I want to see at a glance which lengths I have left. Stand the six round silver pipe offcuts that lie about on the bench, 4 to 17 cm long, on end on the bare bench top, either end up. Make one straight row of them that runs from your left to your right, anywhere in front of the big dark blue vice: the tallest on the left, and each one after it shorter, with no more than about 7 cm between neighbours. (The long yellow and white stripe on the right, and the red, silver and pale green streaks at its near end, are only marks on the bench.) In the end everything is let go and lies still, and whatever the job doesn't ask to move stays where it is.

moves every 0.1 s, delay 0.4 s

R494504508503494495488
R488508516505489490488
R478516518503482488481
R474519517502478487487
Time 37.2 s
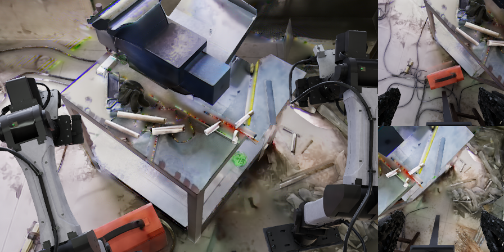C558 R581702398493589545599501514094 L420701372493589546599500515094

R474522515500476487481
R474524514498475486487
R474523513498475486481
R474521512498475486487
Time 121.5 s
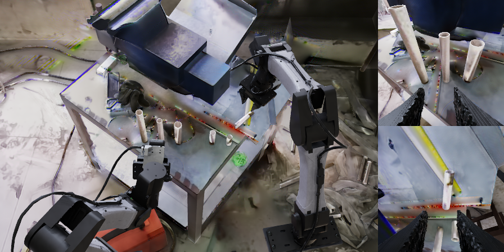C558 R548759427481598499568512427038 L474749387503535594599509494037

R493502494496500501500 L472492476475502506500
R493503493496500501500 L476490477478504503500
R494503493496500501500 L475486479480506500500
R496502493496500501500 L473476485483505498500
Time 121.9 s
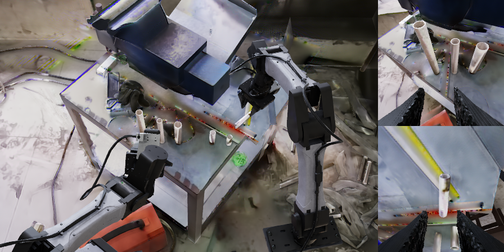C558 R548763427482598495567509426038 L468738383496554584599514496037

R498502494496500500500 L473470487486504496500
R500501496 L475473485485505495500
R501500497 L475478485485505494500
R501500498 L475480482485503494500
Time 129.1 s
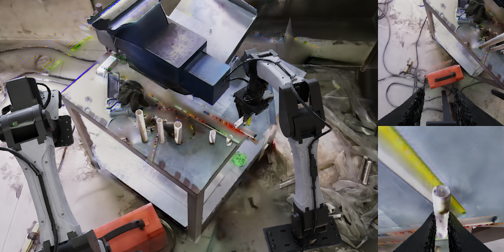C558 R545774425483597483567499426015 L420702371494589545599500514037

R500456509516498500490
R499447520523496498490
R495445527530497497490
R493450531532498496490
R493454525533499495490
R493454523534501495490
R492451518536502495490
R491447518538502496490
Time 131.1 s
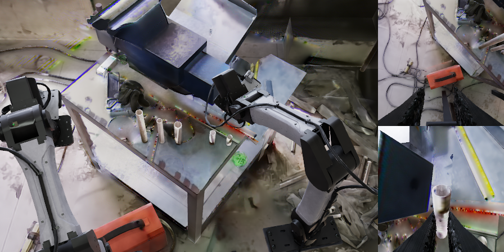C558 R531746424499576566579541454015 L420701372493589546599500514037

R486448493538504494490
R485453490536504494490
R484463487533504491490
R483473484530503489490
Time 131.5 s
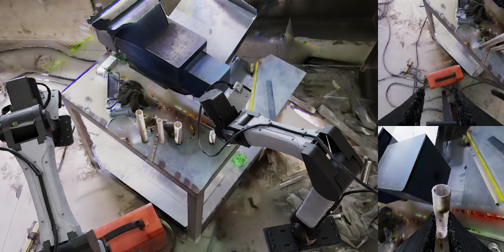C558 R524741420503555583584544468015 L420701372493589546599500514037

R485488483522502487490
R488496484517501486490
R493494489513502490490
R493501491509502490490
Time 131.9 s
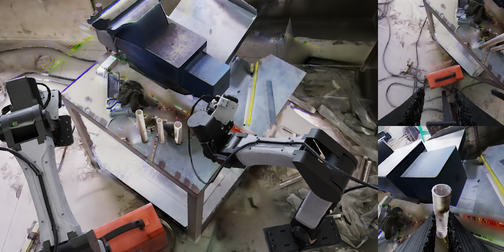C558 R516737415503532595591539484015 L420701372493589546599500514037

R491507492505501491490
R488514492503500490490
R490517495501500492490
R491514499501501495490
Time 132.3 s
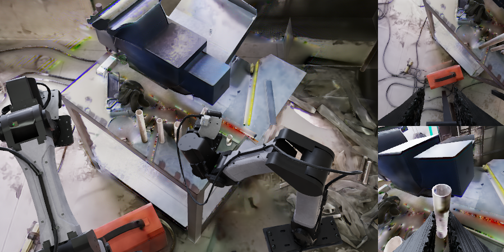C558 R509743409502521598597523493015 L420701372493589546599500514037

R493507502502501499490
R494499503503502501490
R495497503503502502490
R495495504504502503490
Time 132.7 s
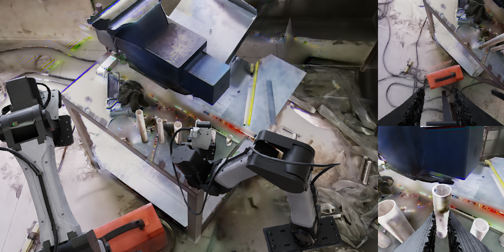C558 R506755406502525597600507496015 L420701372494589546599500514037

R496495504504502503490
R496492504505502504490
R496489504505502504490
R496488504505502504490
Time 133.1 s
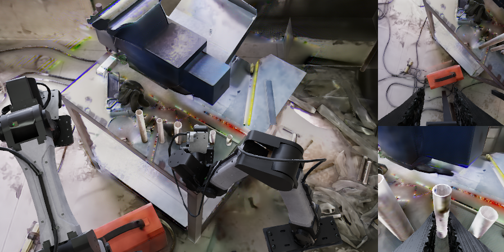C558 R506762406503527596600501496015 L420701372494589546599500514037

R497489504504502503490
R497491504504502502490
R498493503503502501490
R498493503503502501490
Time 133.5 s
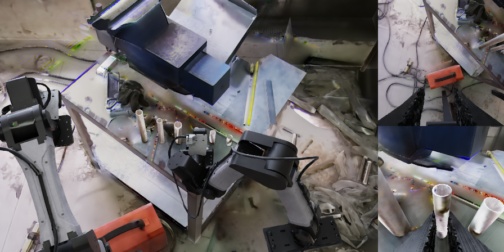C558 R506765405504528596600498496015 L420701372494589546599500514037

R499493502503501501490
R499493502503501501490
R499493502503501501490
R499493502503501501490
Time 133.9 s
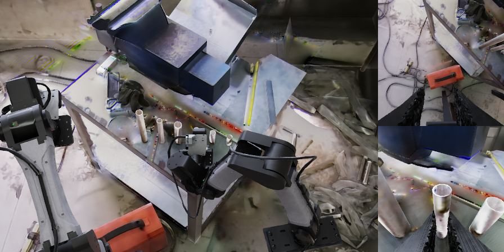C558 R506766406505527596600498496015 L420701372494589546599500514037

R499493502
R499493502
R500493501
R500493501
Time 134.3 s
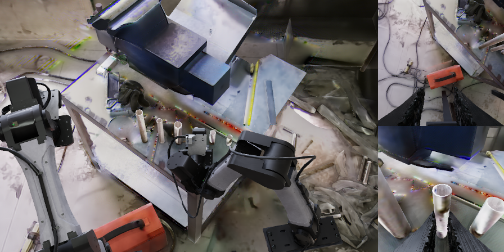C558 R506766406505527596600498496015 L420701372494589546599500514037

R500493501
R500494501
R500495501
R500496501
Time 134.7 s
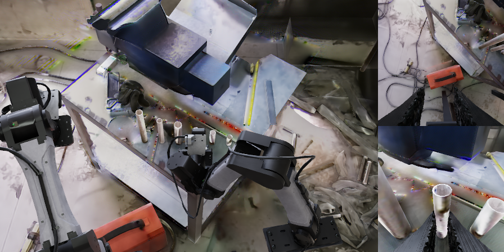C558 R506765406504527596600497496015 L420701372494589546599500514037

R500497500
R500498500
R499498500
hold
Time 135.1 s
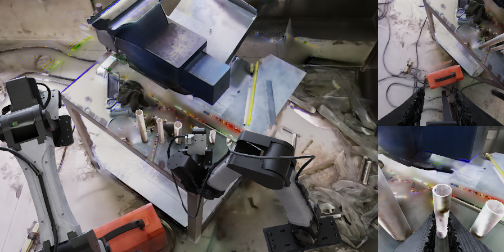C558 R506765406505525597600498495015 L420701372494589546599500514037

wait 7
R500502500499500499490
R500506500
R500507500
R501509500499500497490
R501509500498500497521
R502509499498500497521
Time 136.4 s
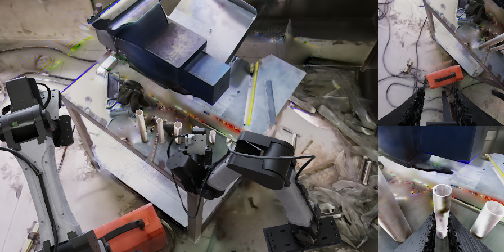C558 R506764406505525597600499495015 L420701372494589546599500514037

R502510499498500497517
R503511499498500496500
R503511499498500496500
R503510499498500497500
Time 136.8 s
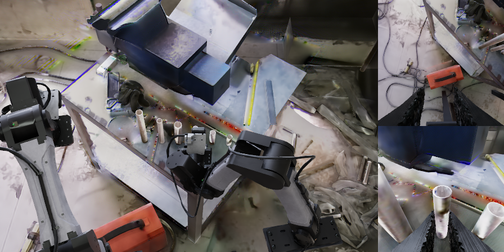C558 R505764407505524597600499495026 L420701372494589546599500514037

R503509499498500497500
R502506499
R500496495500499501500
R499487491501497503500
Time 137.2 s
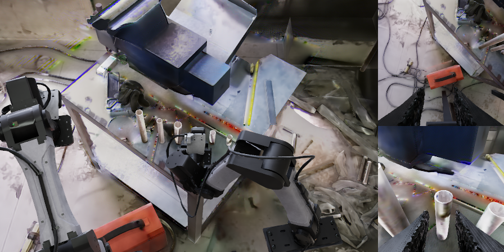C558 R505764407505525597600499495035 L420701372494589546599500514037

R498479484502496504500
R500472480502495505500
R501463474503493508500
R502459470504492511500
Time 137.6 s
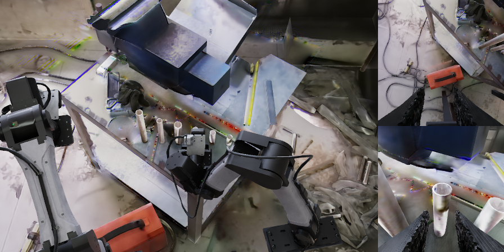C558 R505766406506526596600496495035 L420701372494589546599500514037

R504456471504492512500
R504453476504493513500
R503452485504496515500
R502455490504497514500
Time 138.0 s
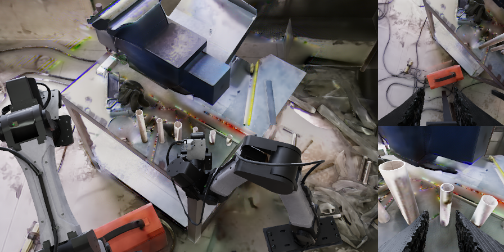C558 R504760399498525597600499502035 L420701372494589546599500514037

R503471494503498509500
R505485496502499505500
R506493497
R506493498
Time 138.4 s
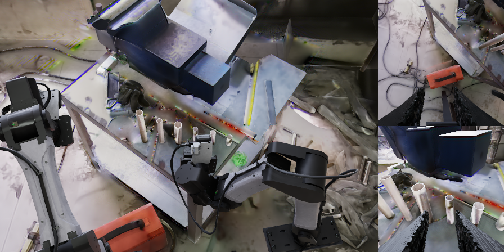C558 R503747392488520597599511510035 L420701372494589546599500514037

R505492498501500503500
R505492498501500503500
R503491499501500503500
R502492499501500503500
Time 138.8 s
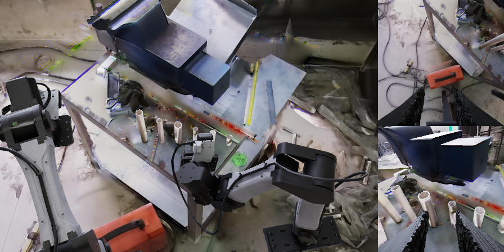C558 R503744391487519597598515511035 L420701372494589546599500514037

R500495500
hold
hold
hold
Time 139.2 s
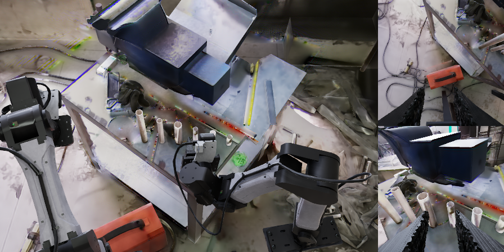C558 R504743391486518597598516511035 L420701372494589546599500514037

hold
hold
hold
hold
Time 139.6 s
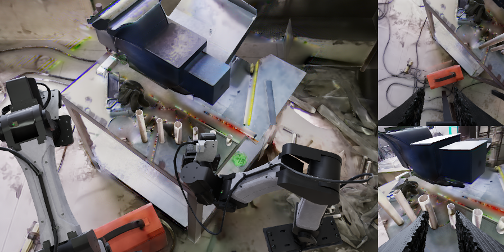C558 R504742391486517597598518511035 L420701372494589546599500514037

hold
hold
hold
hold
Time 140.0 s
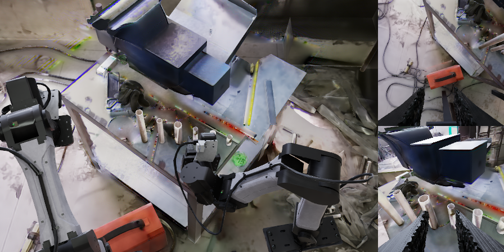C558 R504742391486517597598518511035 L420701372494589546599500514037

hold
hold
hold
hold
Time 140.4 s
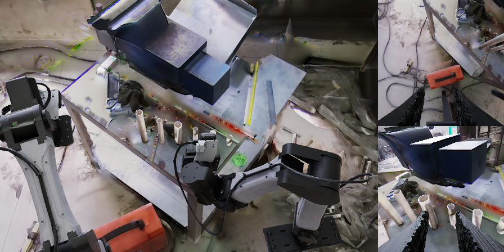C558 R504742391486517597598517511035 L420701372494589546599500514037

done
